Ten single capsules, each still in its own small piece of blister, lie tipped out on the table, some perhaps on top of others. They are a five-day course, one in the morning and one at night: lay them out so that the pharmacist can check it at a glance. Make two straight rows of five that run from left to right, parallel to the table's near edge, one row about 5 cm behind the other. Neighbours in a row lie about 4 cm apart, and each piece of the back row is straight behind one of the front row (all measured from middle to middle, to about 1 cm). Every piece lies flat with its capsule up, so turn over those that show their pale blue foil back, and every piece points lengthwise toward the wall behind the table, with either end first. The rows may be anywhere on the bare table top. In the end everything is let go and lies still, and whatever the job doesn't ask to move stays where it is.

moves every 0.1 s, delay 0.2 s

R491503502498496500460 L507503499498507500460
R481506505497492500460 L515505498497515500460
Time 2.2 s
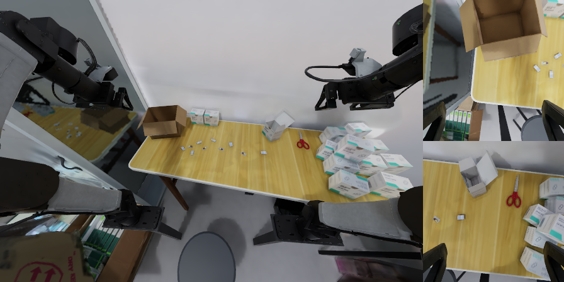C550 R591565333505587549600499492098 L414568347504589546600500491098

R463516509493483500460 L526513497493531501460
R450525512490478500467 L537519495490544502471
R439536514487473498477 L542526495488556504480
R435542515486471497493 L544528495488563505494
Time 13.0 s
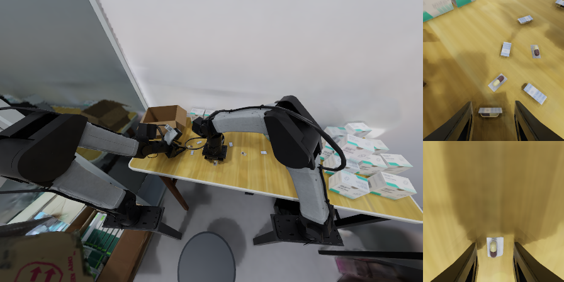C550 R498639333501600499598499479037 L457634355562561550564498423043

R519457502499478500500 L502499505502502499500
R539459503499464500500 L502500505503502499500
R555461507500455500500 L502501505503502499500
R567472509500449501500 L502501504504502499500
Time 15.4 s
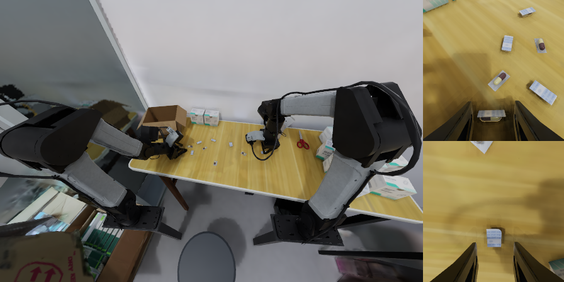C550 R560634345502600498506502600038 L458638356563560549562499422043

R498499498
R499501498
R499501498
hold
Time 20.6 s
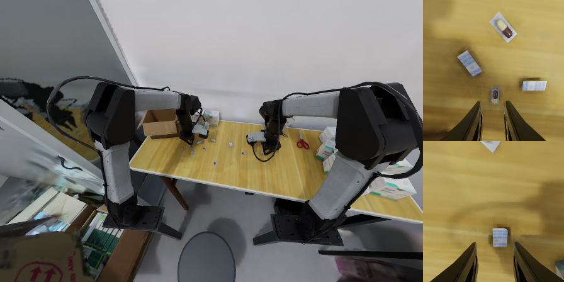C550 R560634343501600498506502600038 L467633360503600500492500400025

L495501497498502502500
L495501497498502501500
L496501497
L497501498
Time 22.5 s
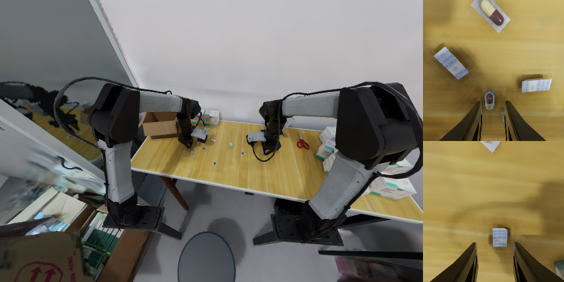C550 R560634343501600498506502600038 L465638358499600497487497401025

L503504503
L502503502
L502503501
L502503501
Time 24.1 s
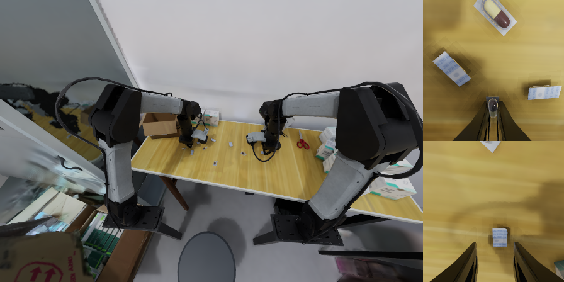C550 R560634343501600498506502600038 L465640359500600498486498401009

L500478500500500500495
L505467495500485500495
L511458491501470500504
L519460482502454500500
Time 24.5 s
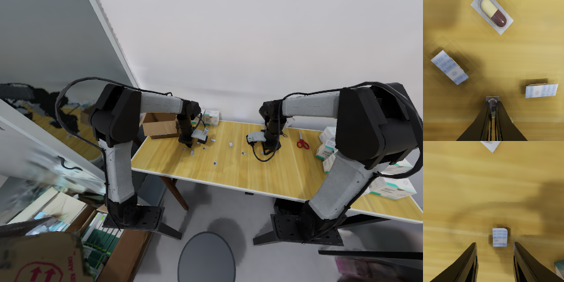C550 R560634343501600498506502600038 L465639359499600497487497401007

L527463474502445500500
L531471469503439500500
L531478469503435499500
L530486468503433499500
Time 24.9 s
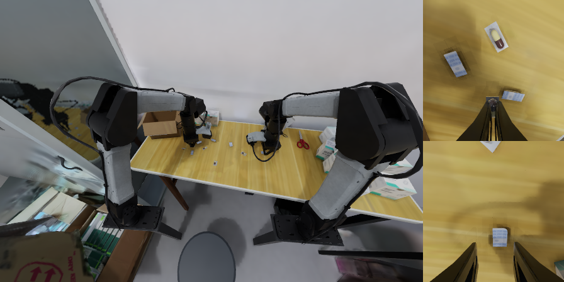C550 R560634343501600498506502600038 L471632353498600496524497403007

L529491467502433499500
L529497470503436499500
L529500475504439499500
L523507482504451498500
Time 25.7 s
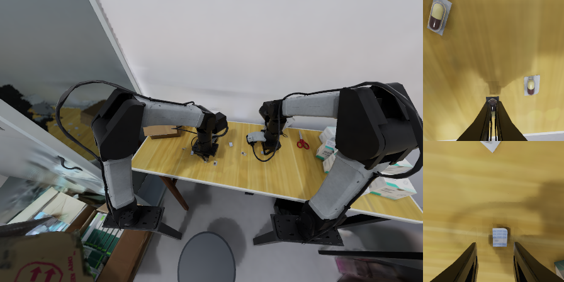C550 R560634343501600498506502600038 L488636333498600496595501468007

L503505505503494499500
L503500505503496499500
L501498504502497500500
L500498503
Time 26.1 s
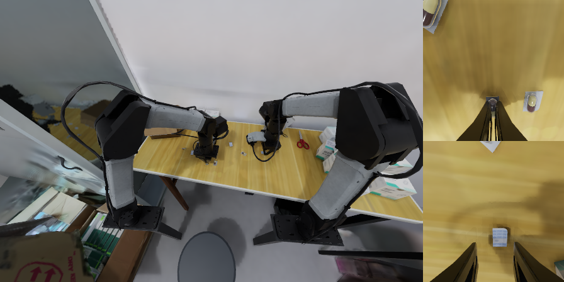C550 R560634343501600498506502600038 L489640334499600498597500477007

L500498503
L500498503
L500498502
L500498502
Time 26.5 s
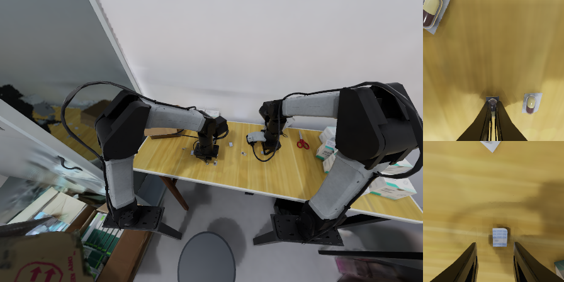C550 R560634343501600498506502600038 L489640334499600498598500479007

L500498502
L500498502
L500498502
L500498502
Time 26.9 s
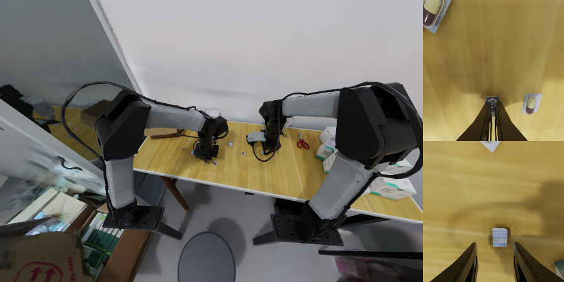C550 R560634343501600498506502600038 L489640334499600498598500480007

L501498502
L501498502501500500537
L501499501501501500537
L500488500500500500522
L500476499
L495460503507498498500
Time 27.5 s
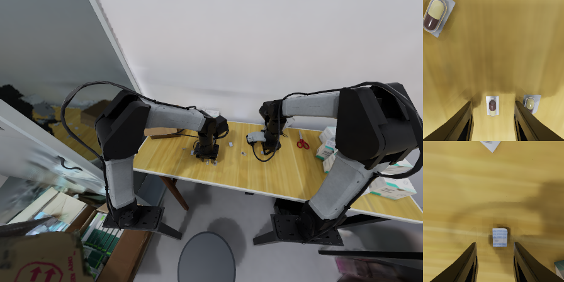C550 R560634343501600498506502600038 L489639334499600499598501480043

L488449506515495497500
L471453515527491496500
L458466523535488496500
L448490532539486498500
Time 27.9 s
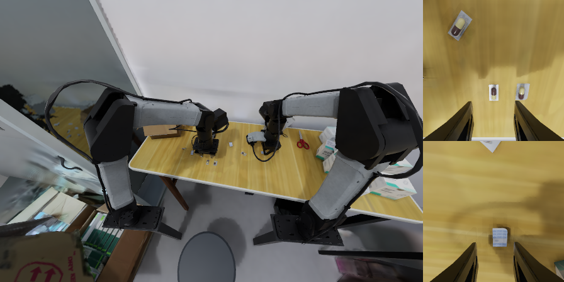C550 R560634343501600498506502600038 L489629337502600508598500482043

L449502543543485498500
L452509552546485498500
L456508555548486497500
L469501551544489497500
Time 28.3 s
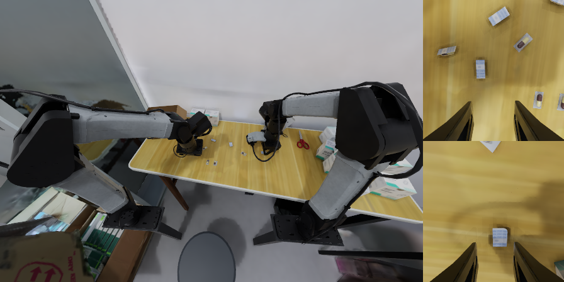C550 R560634343501600498506502600038 L471628340498592540600505494043

L479493547540491496500
L492485539533494496500
L496488530525496497500
L498490520517497498500
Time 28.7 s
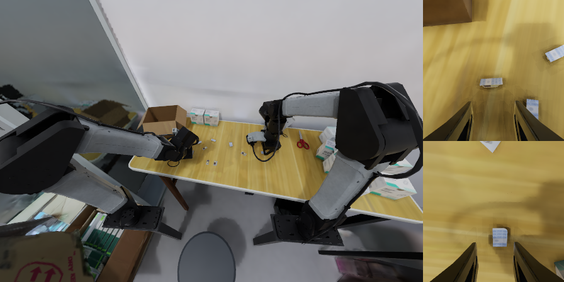C550 R560634343501600498506502600038 L458635350492573568600506506043

L498492513511498498500
L497493508507499499500
L496496505505499500500
L495499502503499501500
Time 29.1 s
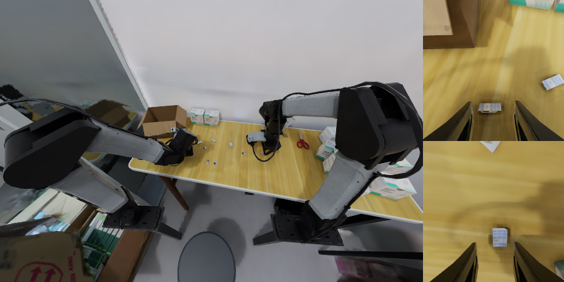C550 R560634343501600498506502600038 L459633356492562578600501509043

L495500501
L496500501
L498500501
hold
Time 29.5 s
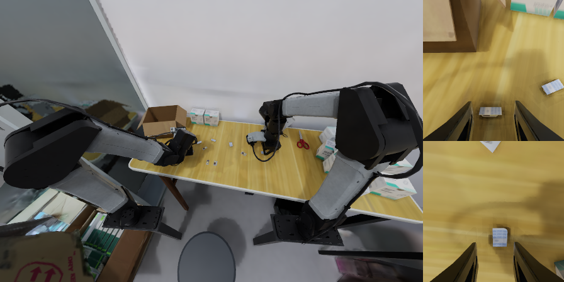C550 R560634343501600498506502600038 L458632356491560579600501510043

hold
hold
L499502499
hold
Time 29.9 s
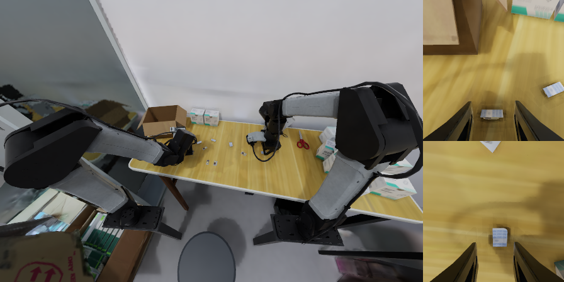C550 R560634343501600498506502600038 L458632357491559580599501510043

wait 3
L500501501505501500500
L500502502510503501500
L500505503509502501500
L504502506507502500500
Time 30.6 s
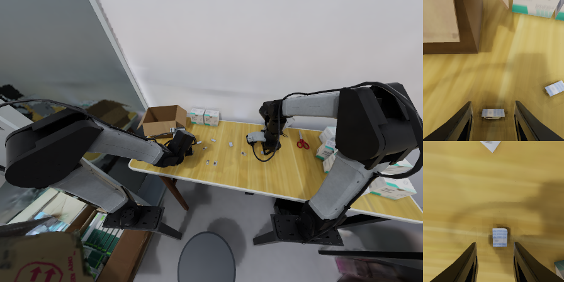C550 R560634343501600498506502600038 L457633356491559581600502510043

L508498508507501497500
L507500506505501497500
L505503503503501498500
L504503501
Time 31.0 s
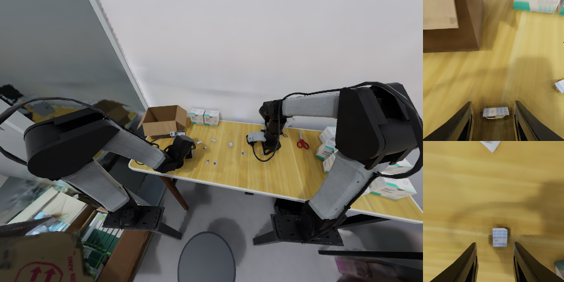C550 R560634343501600498506502600038 L457636357491555583600503508043

L504501501
L503501500
L503500500
L503499500
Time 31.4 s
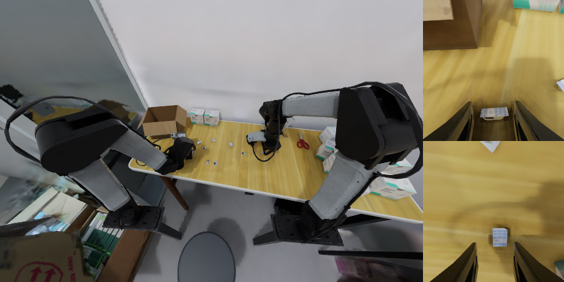C550 R560634343501600498506502600038 L457638357492554584600502508043

L503498500
L503499500
L503499500
L502499500
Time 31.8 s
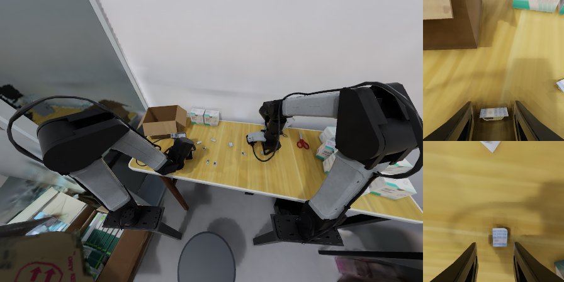C550 R560634343501600498506502600038 L457638357492553584600502508043

hold
hold
L500500500500500500495
L500500500500500500495
L500500500500500500492
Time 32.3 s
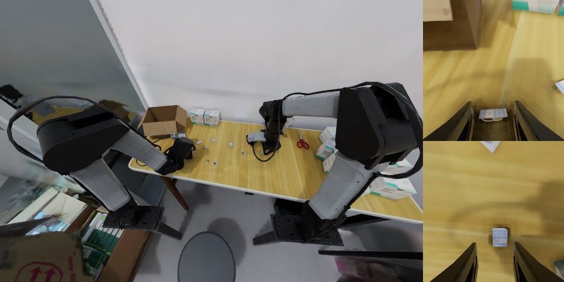C550 R560634343501600498506502600038 L457638357492553584600501508042

L500500500500500500492
L500500500500500500492
L500500500500500500492
L500488500500500500492
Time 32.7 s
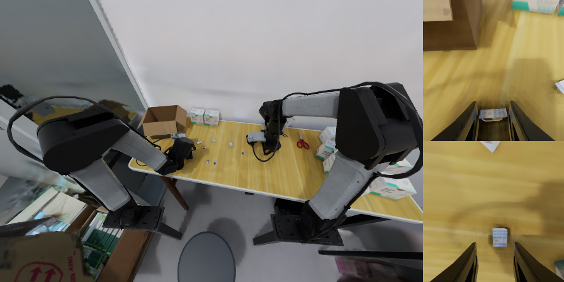C550 R560634343501600498506502600038 L457638357492553584600501508032

L500476500500500500492
L502467499494507500492
L505463499489515499495
L512479494477528501495
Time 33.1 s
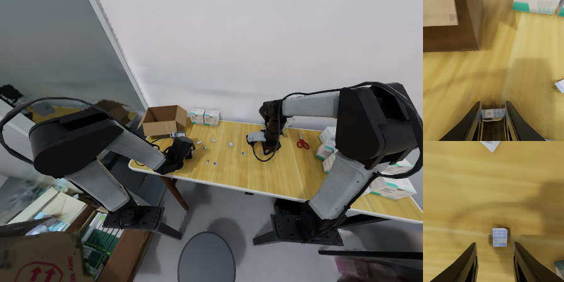C550 R560634343501600498506502600038 L457635357492553584600502508025

L516498486466539505506
L523511476459548510500
L528512467456554513500
R500500503 L530509461456556516500
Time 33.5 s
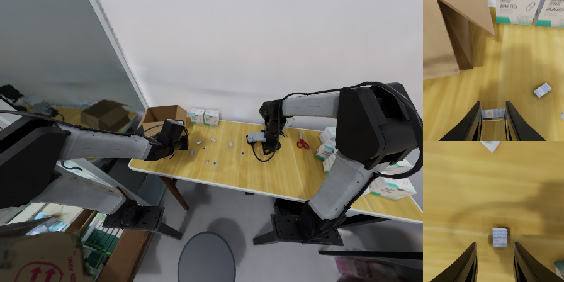C550 R560634343501600498506502600038 L458625359508566575599502487025

R500500505501500500500 L527511457457555520500
R500501507 L522512452459554525500
R500502507 L517511450462552528500
R500506507 L515508450466552532500
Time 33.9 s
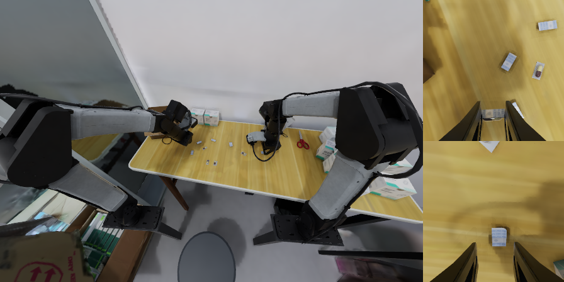C550 R560634344501600498507502600038 L467625356521590538580506441025

R499508507 L513506451470551535500
R499510506 L507505454476549539500
R499510505 L501504458481548542500
R500510503 L496505464487543542500
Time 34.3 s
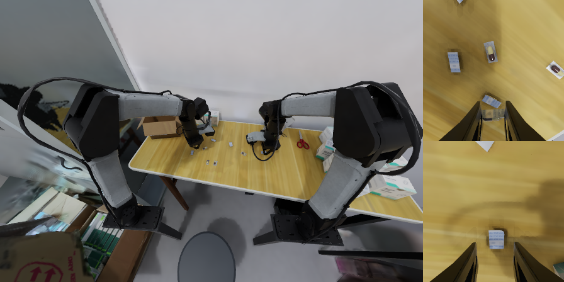C550 R560636345501600497507502600038 L477629348502600507538505408025

R500511500 L493504471492539540500
R501511498 L489509479495528531500
R501511497 L489513486496519522500
R501509497 L488513492497509514500
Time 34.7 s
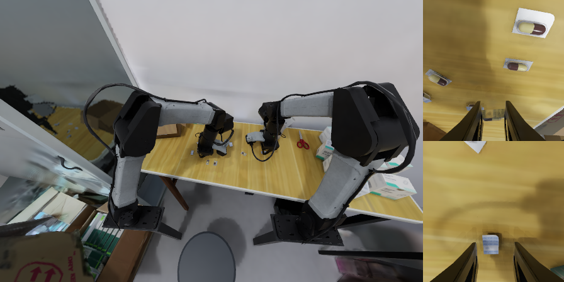C550 R560637346500600499507501600038 L482634339467594506492503400025

R500507498 L488513495497503509500
R500506498 L489508495497501506500
R501506498 L491504494497500505500
R500506498 L492501493497500504500
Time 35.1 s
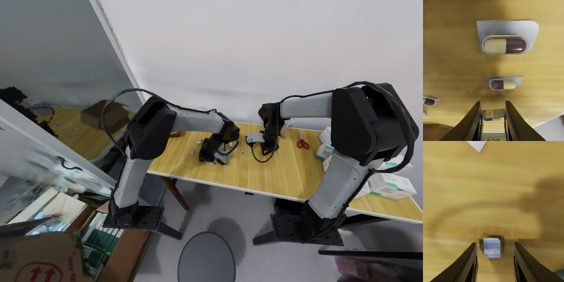C550 R560638346500600499507501600038 L481638337457590511479502402025

R501505498 L492500493496500504500
R500503498 L492500492496499504500
L492500492496499504500
L492500492496499504500
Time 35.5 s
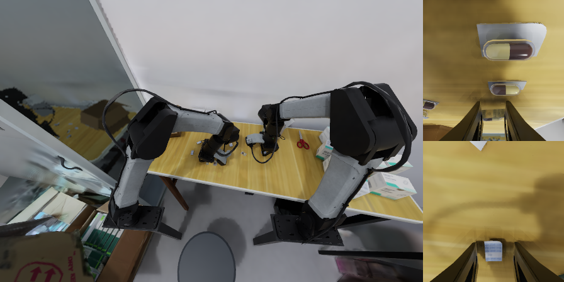C550 R560639345500600499507501600038 L481639338457589512478503402025

L493500493496499503500
L494500494497499502500
L497500495
L499500497
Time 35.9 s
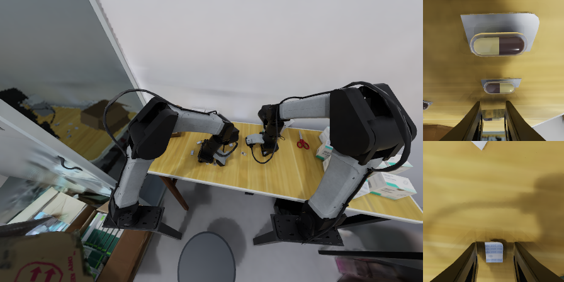C550 R560640345500600499507501600038 L480639337455588511478500402025

hold
hold
hold
hold
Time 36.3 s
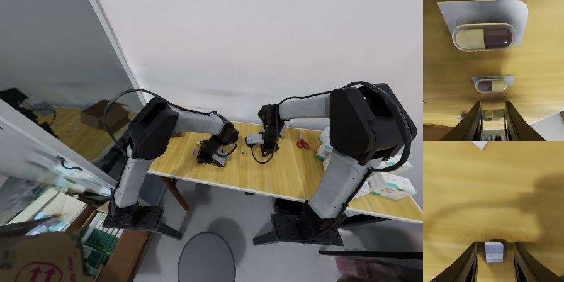C550 R560640345500600499507501600038 L479639336453588509478499402025

hold
R501500500500500500494 L501499501500500500523
R501500500500500500494 L501499501500500500523
R500500500500500500488 L501499501500500500514
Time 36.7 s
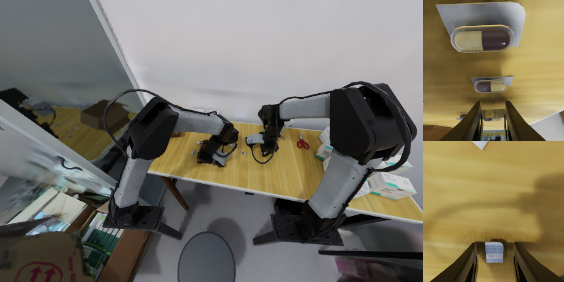C550 R560640345501600498507501600037 L479639336453588509479498402029

R500499500500500500488
R500499501500500500488
R500499501500500500488
R500486501500500500490 L501486501
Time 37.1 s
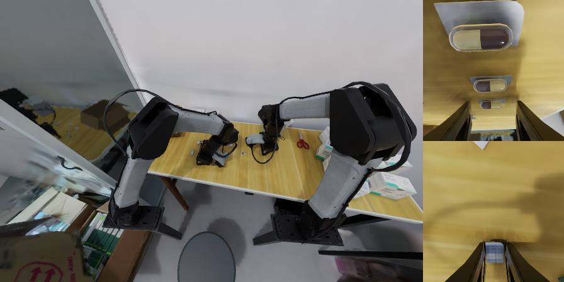C550 R560640345501600498506502600021 L479639336453588509479498402046

R500473501500500500492 L500472500
R496459501508510506495 L501461500503495490500
R493449503516519512495 L500454499506490480500
R485451500522532523504 L501453500510483467500
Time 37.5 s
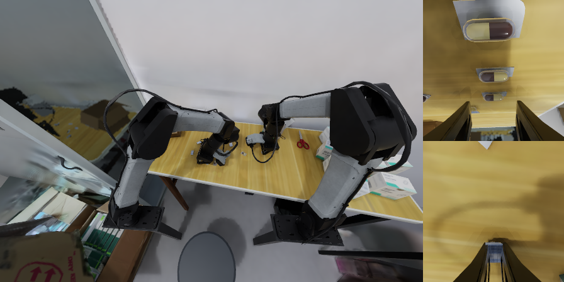C550 R560638345501600497507503600015 L480636336454588508479498402046

R479460501524541531500 L505457503513478458500
R470473503522545540500 L513470506513477451500
R464476509520546547500 L521481509513477447500
R458476515517544554500 L528488512513479441500
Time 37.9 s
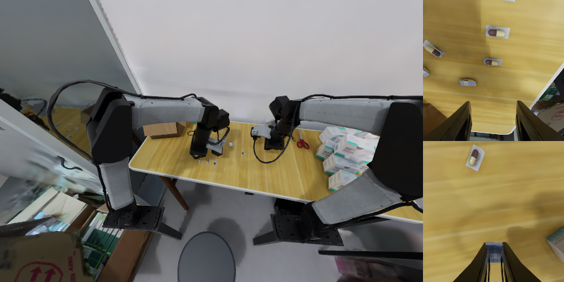C550 R557625341486597519535487593015 L477623335478597509495509400046

R454474519514541560500 L534489516515480436500
R450468520507535564500 L540480519515484431500
R448461519502529567500 L546469523516487428500
R445451518495522568500 L550455526516494429500
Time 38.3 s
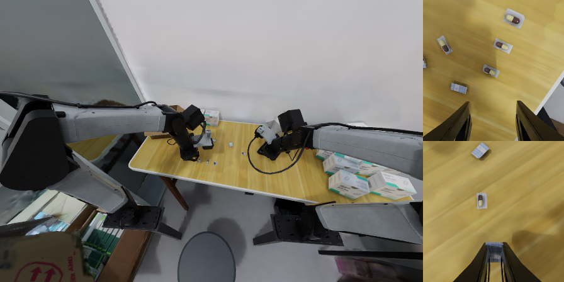C550 R548626337460582541574503567015 L475625332521596515525510404046

R444446515489515568500 L550445525516500431500
R442444511481506566500 L549438523515508436500
R441447505475498563500 L545434518515514440500
R443449500470489557500 L543436513516521446500
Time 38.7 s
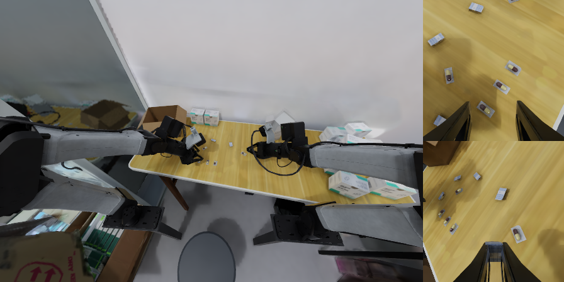C550 R535622339432554549573555541015 L483625335567570525540494408046

R444448496469483553500 L539439506517526451500
R451448495473479543500 L535441501520528458500
R456446497478477536500 L531443496522529463500
R466447498488479527500 L525443496524525470500
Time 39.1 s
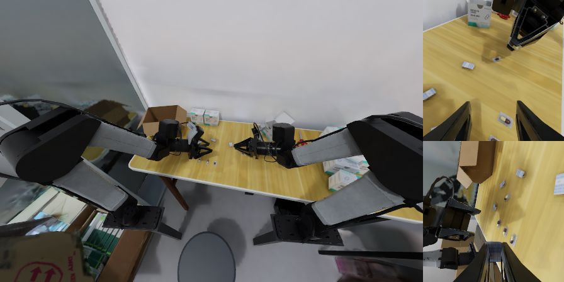C550 R519618339409527532532594511015 L494618340593533516523480405046

R475456497493481520500 L519447495524521476500
R485468494499487513500 L510456492520514483500
R491475495502491508500 L504468492515509488500
R494481496505495506500 L501477492511505492500
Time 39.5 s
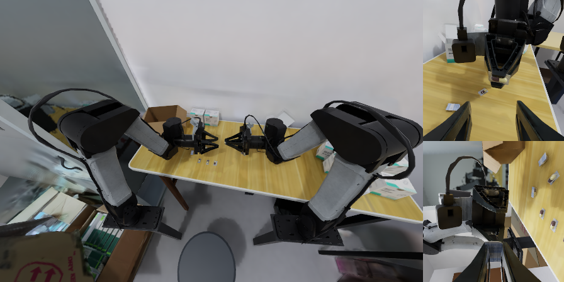C550 R510609340401507514507600494015 L502611341600509498499487401046

R495484498506496504500 L500482495509503494500
R496486499507497504500 L500484496508502495500
R496487500507498503500 L500485497508502495500
R496489500506498502500 L500486498507501496500
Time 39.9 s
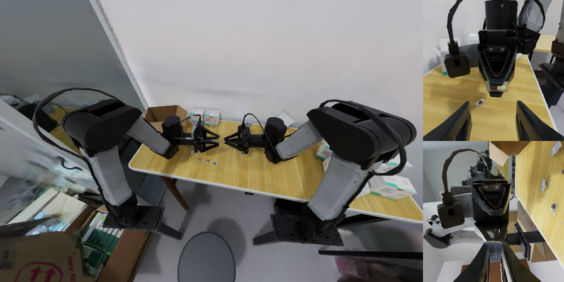C550 R509607339401504510503600492015 L502607340600504494494492401046

R498493501504499502500 L500489499506501497500
R499496501 L500491499505500498500
L500493500503500498500
L500494500
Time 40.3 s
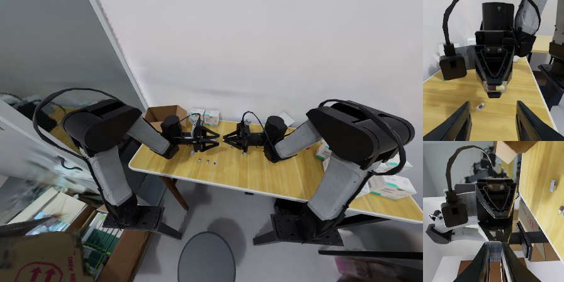C550 R508604339400501508501600497015 L502605339600502492492496400046

L499496500
L500497500
hold
hold
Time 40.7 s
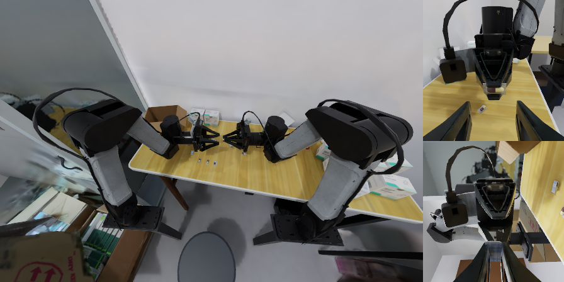C550 R508603339400500507500600498015 L502604339600500492492498400046

hold
hold
hold
hold
